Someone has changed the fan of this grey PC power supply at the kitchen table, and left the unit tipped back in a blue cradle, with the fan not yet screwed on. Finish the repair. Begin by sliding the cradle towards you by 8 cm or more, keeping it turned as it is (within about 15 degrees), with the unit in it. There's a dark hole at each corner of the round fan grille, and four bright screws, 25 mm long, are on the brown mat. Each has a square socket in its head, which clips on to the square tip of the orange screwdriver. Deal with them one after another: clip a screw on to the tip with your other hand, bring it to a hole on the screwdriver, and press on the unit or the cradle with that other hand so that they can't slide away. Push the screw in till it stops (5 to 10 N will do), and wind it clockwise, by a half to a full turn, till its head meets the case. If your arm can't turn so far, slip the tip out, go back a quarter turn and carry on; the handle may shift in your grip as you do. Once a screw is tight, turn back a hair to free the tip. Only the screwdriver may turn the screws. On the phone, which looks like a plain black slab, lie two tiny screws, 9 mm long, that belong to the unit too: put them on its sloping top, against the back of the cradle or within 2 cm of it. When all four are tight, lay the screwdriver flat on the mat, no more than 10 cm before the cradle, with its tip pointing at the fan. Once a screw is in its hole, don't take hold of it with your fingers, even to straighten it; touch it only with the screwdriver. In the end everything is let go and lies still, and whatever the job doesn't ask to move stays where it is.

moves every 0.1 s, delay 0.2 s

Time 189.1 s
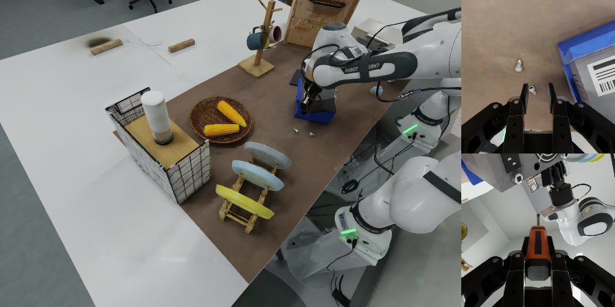C556 R647628460408497460537456418025e774554420 L599665413510599496561497579030e649552321

R495495494498496505490 L490507487502508507500
R499495488499496504490 L491503490501507506500
R502495486500496503490e502499502 L491501492501506505500
R503496486500496502490 L492499493501506505500
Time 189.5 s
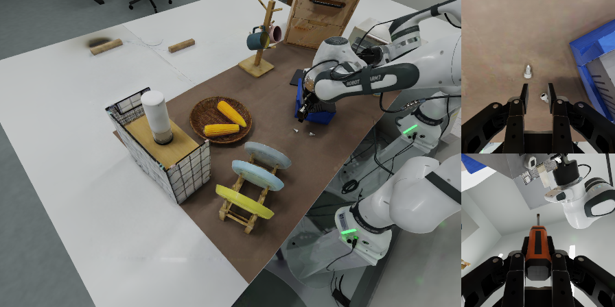C556 R643627464409491459541456420025e769551434 L597671408505600499567497574030e651551319

R503497488500497502490 L492499494501505504500
R503498491 L492499495500505504500
R503500495 L492498496500504504500
R503501498 L493496498500503504500
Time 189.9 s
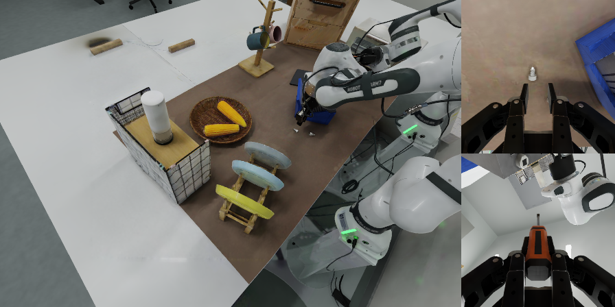C556 R643626461411489456545457422025e769551434 L596674406503600500571498571030e652551318

R503502500 L494494499500502503500
R502502500 L494492500500502503500
L494491500
L494490501
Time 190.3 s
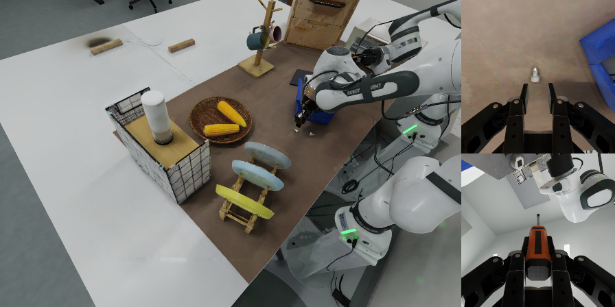C556 R644626461411489455545457422025e769551434 L596675405502600500572498569030e653551318

L495490501
L496491501
L498494501
L499496501
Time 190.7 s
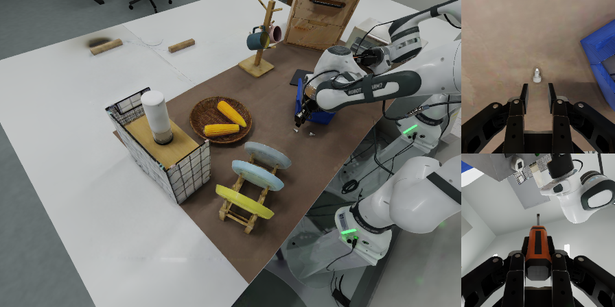C556 R644626460411489455545457422025e769551434 L595674405500600501573500568030e653551318

hold
hold
hold
L501500502
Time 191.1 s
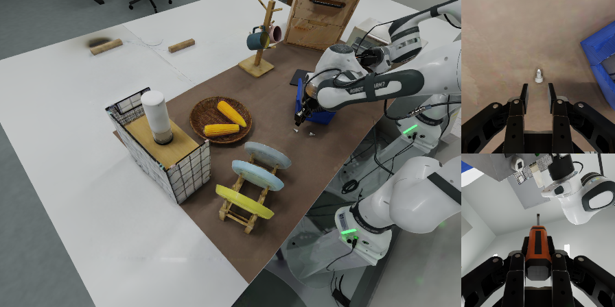C556 R644626460411489455545457422025e769551434 L594673405499600501573500568030e654551317

L501500502
L500501502
L500502501
L500502501
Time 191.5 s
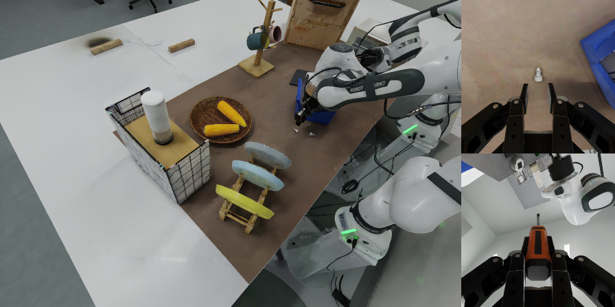C556 R644626460411489455545457422025e769551434 L594672405499600500573500568030e654551317

L500502501
L500502501
L500501501
hold
hold
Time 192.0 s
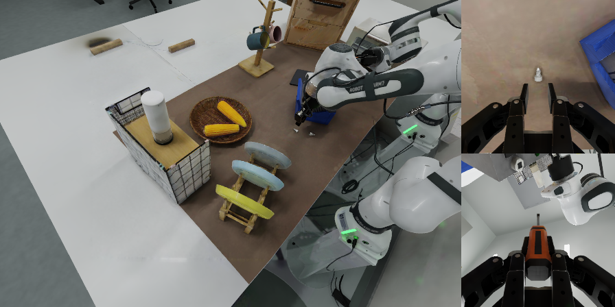C556 R644626460411489455545457422025e769551434 L595673405500600500573500568030e654551317

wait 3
R499499501518502509490 L500513500
R499499501536505518490 L500525500
R499499501550506525490 L500536501
R499500501556507528490 L500544501
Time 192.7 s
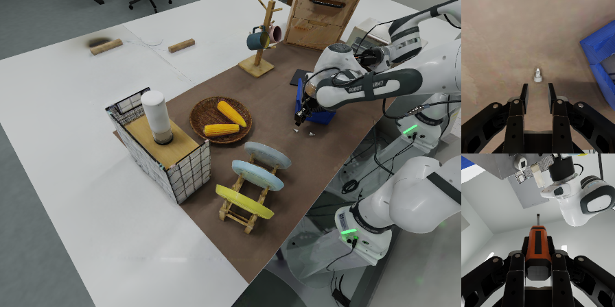C556 R644626460411489455546472416025e769551434 L595674405500600499573500568030e652551319

R499499502559508530490 L501537500
R499499503560508531490 L502527500
R500498503561508531490e499501497 L502517500
R500498503561509531490 L501510500
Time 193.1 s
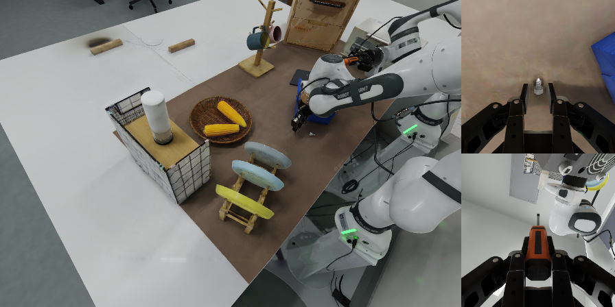C556 R644627460411489455536545418025e769551434 L594685406502600499573500568030e646552323

R500498503561509531490 L501508500
R500498503561509531490 L501509499
R500498503561508531490 L501507499501500502470
R500498503562508531490 L501506498501500501470
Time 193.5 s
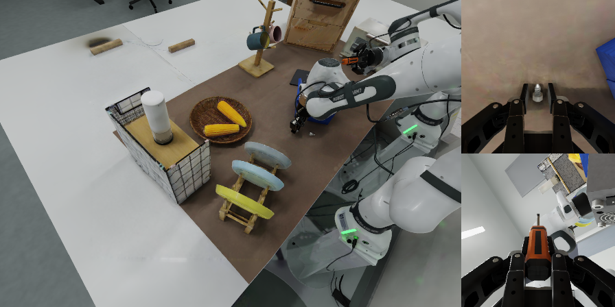C556 R644627460411489455512588455025e768551434 L594687406502600499573500568030e644552324

R500498503562508531490 L502506498502500501472
R500498503562509531490 L503506498502500501486
R500500502550506525490e498501493 L503506498502500501487
R501502500539504518490e499501494 L503506498502500501487
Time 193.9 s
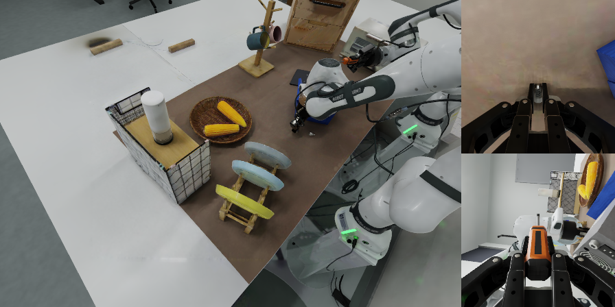C556 R644627460411488455476595522025e768551433 L594687406501600499573500568013e644552325

R502502500524502510490 L504492499501501501490
R502501500514501505490 L505477499501502500490
R502501500507500502490 L505473499
R502501500504499500490 L507461505500506501490
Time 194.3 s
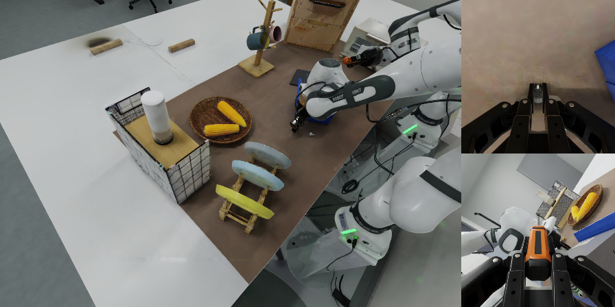C556 R644627460411488455467583544025e768551432 L594687407500600500573500568013e645552324

R502501500503499500490 L509452512499511501490
R502501500503499499490 L511449517499514501490
R502501500 L512448522499516500490
L512450523498518500490
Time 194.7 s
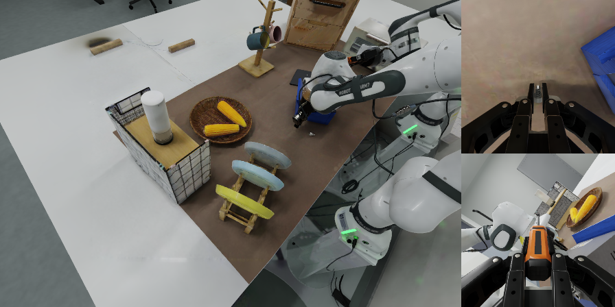C556 R644627460411489455466582546025e768551432 L596677410499600499577501564013e649552322

R501501502 L512451524498519500490
L509463518498516500490
L508463518498516501490
L508462519497517501490
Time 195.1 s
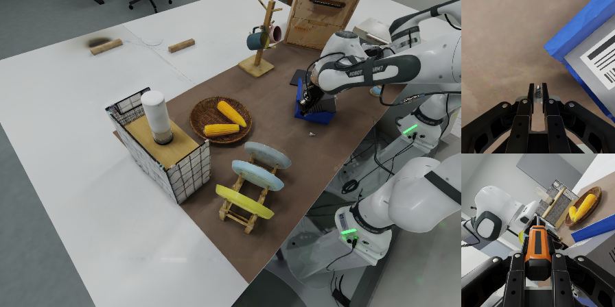C556 R644627460412490454466581548025e768552431 L600665417498600499585502552013e652551320

L510457522497519501490
L508464518497516500490
L508463520497516500490
L507463521497517500490
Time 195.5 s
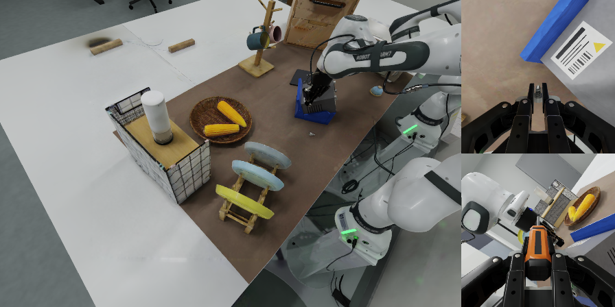C556 R644627460412490454466581548025e768552431 L603656423496600498592505539013e652551321

L508459525497519500490
L506467521497516500490
L507466522497516500490
L508465523497518500490
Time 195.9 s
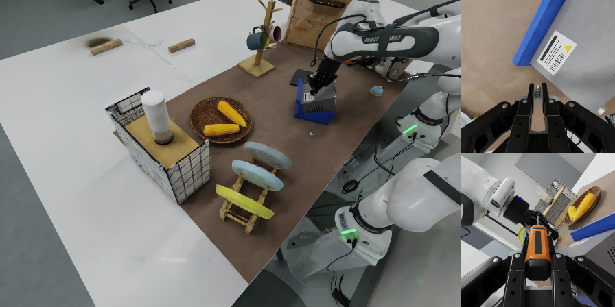C556 R644627460412490454467581548025e767552431 L605646429494600497596507526013e652552322

L509462525497519500490
L507468522497516499490
L505470519497514499490
L504474517497513499490
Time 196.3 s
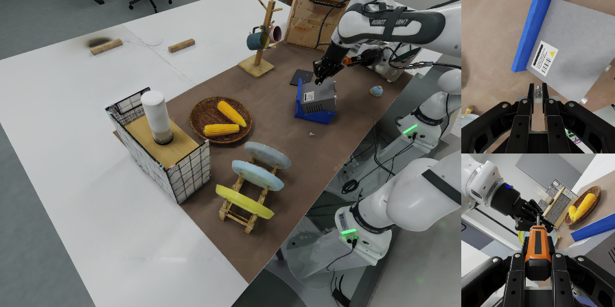C556 R644627460412490454467582547025e767552431 L609637436492600497599508512013e650552324

L503476515497512499490
L503478514497511499490
L503481511497510499490
L502483509497509499490
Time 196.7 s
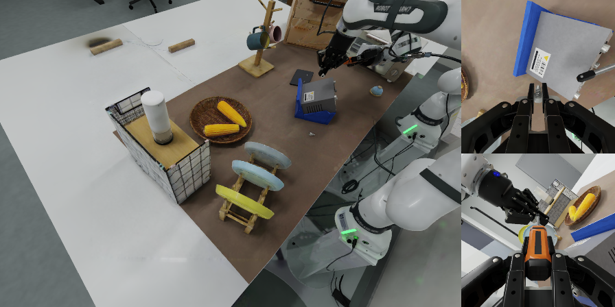C556 R644627460412490454467582547025e767552431 L610632440491600497600509503013e648553326

L502485508497508500490
L501485507498508500490
L502486506498508499490
L502485506498508499490
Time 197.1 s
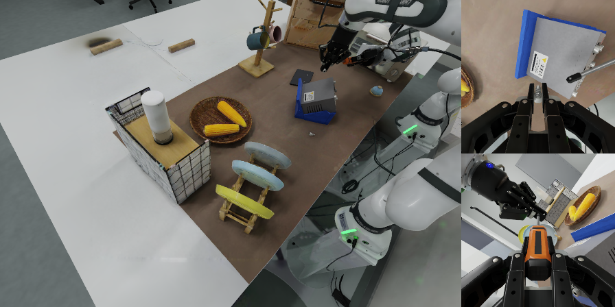C556 R644627460412490454467582547025e767552431 L611629443491599497600509498013e647553328

L500488504498506499490
L500490502498506499490
L499492501497507499490
L499493500497507499490
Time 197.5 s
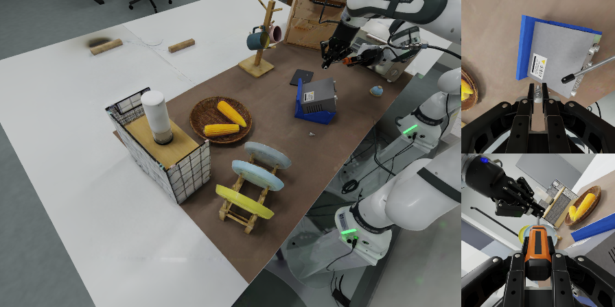C556 R644627460412490454467582547025e767552431 L611627444491600497599509495013e646553329

L500493500498506499490
L500493500498505500490
L500493499498504500490
L500493499498504500490
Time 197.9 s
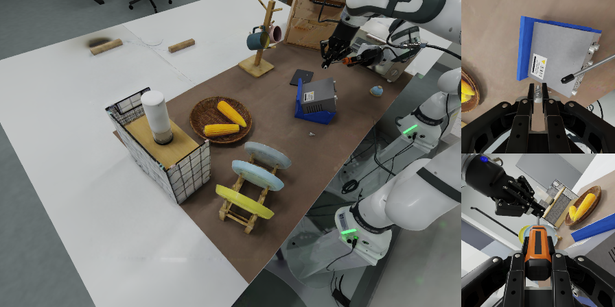C556 R644627460412490454467582547025e767552431 L611627444491600496599509493013e646554330

L500494500499503499490
L499496500
hold
hold
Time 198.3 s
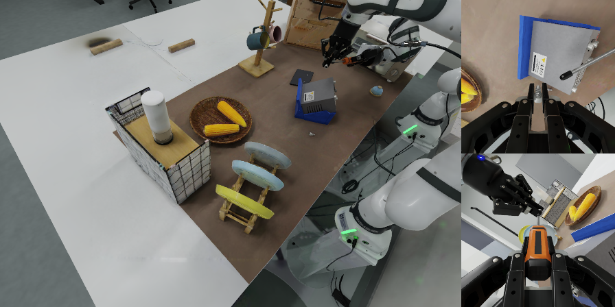C556 R644627460412490454467582547025e767552431 L611625444491599495599509489013e646554330

hold
hold
hold
hold
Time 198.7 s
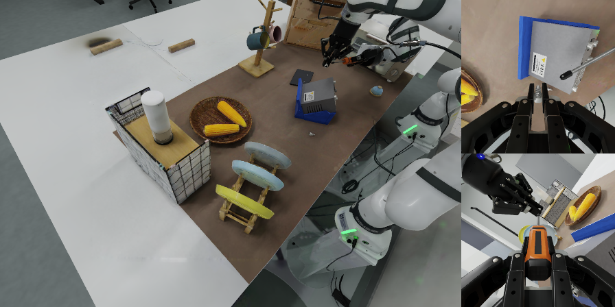C556 R644627460412490454467582547025e767551431 L611625444491599495599508489013e645554330

hold
R500500500488499494490 L500500499502480501490
R500500500475498487490 L500500499504461502490
R500500500465496482490 L501500500505445503490
R500499500460496479490 L502500500506438503490
R500498499464495482490 L502500500506434504490
R501498498470494485490 L502500501507433504490
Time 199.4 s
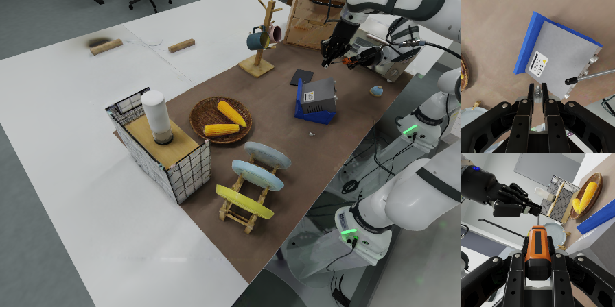C556 R644627460412490454478595521025e767551432 L611625444491599495594510532013e645554330

R501498497480495491490 L502500501507432504490
R501498497488496495490 L501500501507432504490
R501498497493497497490 L501500501507432505490
R501498496496498498490 L502500501507432505490
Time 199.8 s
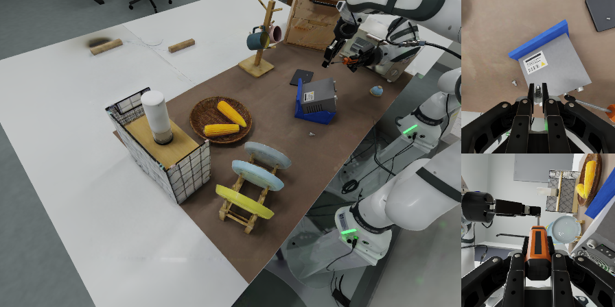C556 R644627461412489454489599499025e767551434 L611625444492600494554509584013e645554330

R501498496497498499490 L502500502507432505490
R501498496498498499490 L501500501506433505490
R501499496 L499499500505447505490
R501499498 L497499499504460504490
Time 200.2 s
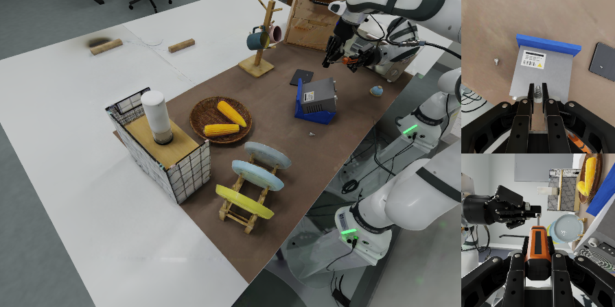C556 R644627460412489453490599496025e768551435 L611625444493600495489505599013e645554330

L497499499502476504490
L498499499501486503490
L499499500501492503490
L500499500501495503490
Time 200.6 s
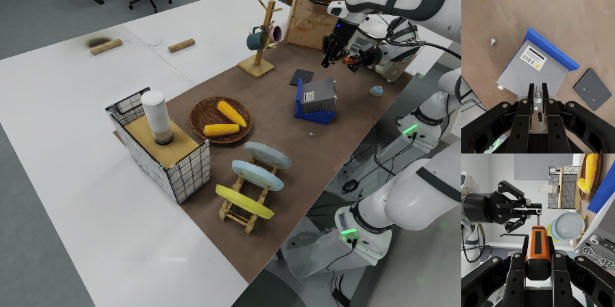C556 R644627460413489452491599495025e768551435 L610625443493600495460502591013e645554330

L500499500501496503490
L500499500501496503490
L500499500501497502490
hold
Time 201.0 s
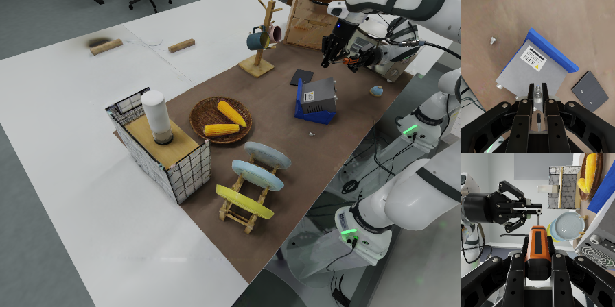C556 R644627460413489452491599495025e768551435 L610625443492600495457501590013e645554330

hold
hold
hold
hold
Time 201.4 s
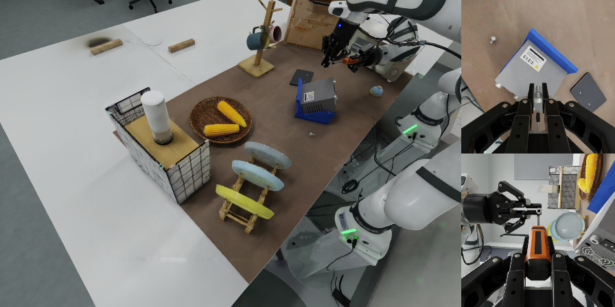C556 R644627460413489452491599495025e768551435 L610625443492600495455501590013e645554330

hold
hold
L501502499
L501502499
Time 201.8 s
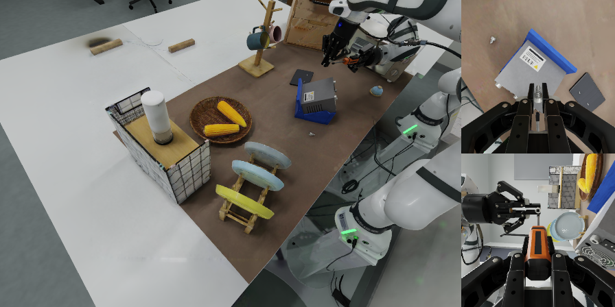C556 R644627460413489452491599495025e768551435 L610624444491600495455500590013e646554330

hold
hold
hold
hold
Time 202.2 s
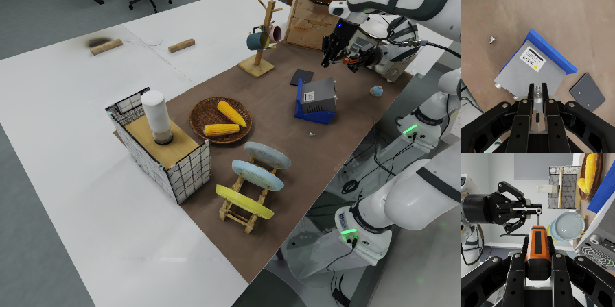C556 R644627460413489452491599495025e768551435 L610625443491599495456500590013e646554330

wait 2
L504500503500501500490
L507501504500502499490
L508501505
L508501506500503499490
L509501507501503498490
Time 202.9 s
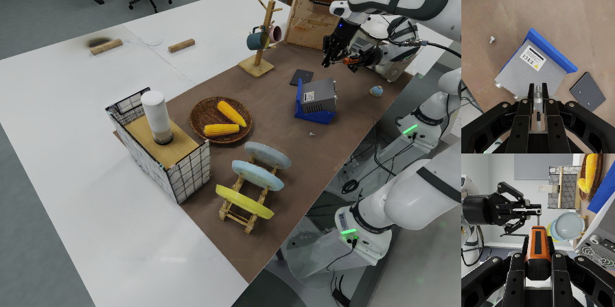C556 R644627460413489452491599495025e768551435 L612625444491599496457500590013e646554330

L509502507501503498490
L508502506500503498490
L507502505500502498490
L507502505
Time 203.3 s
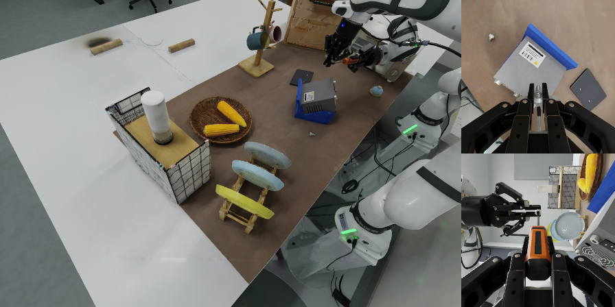C556 R644627460413489452491599495025e768551435 L613625445491599496458499591013e646554330

L505502505
L504502505
L503502504
L503502504
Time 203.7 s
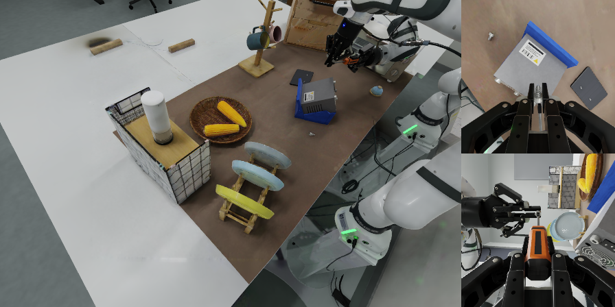C556 R644627460413489452491599495025e768551435 L614625445491599496458499591013e646554330

L503502504
L503502504
L502502504
L500501504
L499500503
L499498502
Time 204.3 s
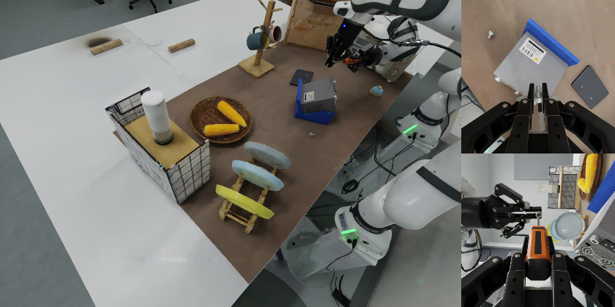C556 R644627460413489452491599495025e768551435 L615626446492600496459500591013e646554330

L499497502
L499497502
L499498501
hold
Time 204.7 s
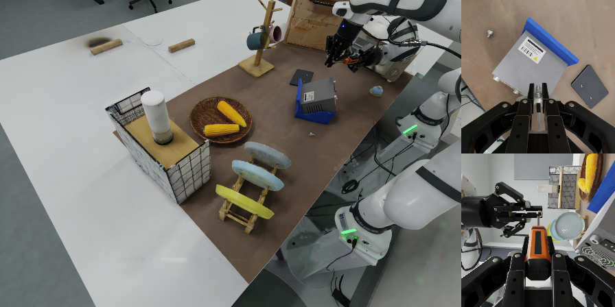C556 R644627460413489452491599495025e768551435 L615626446492600497459500591013e646554331

hold
hold
L501500498
L501499498
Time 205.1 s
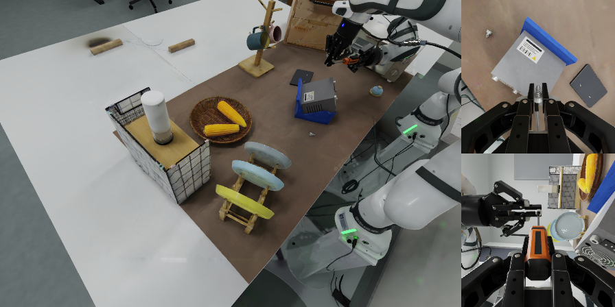C556 R644627460413489453490599495025e768551435 L615626447492600497459500591013e646554331

L501499498
L500499498
L500499498
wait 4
L500500499
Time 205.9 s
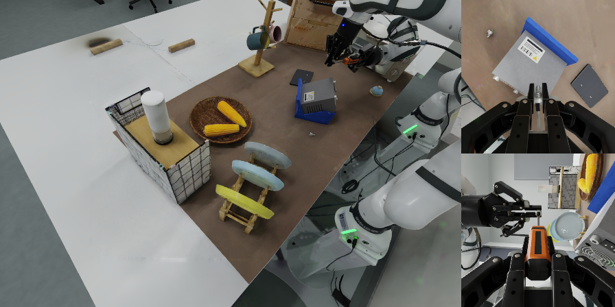C556 R644627460413489452490599495025e768551435 L615625446492600496459500591013e646554331

L501500499
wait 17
L501502499
L501502499
L501502499
hold
hold
L501501501
L501500502
L502501502
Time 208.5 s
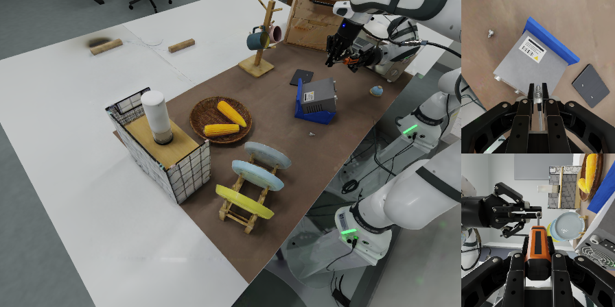C556 R644627460413489452490599495025e768551435 L616626446492600496459501591013e646554331

L502500503
L502501503
L502500503
L502501503
L504501504
L505501505
L507501506
L509501507
L510502508
L510502508
L508502508
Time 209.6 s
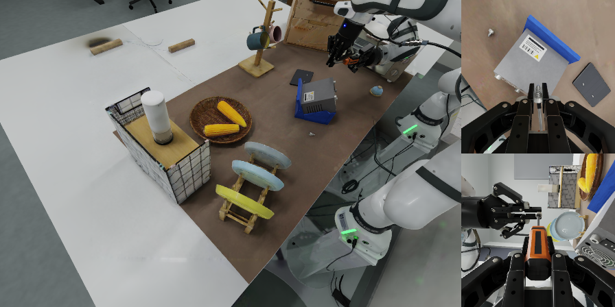C556 R645627460413489452491599495025e768551435 L617626446492600496460501592013e646554331

L505502507
L503502507
L503502507
L503502506
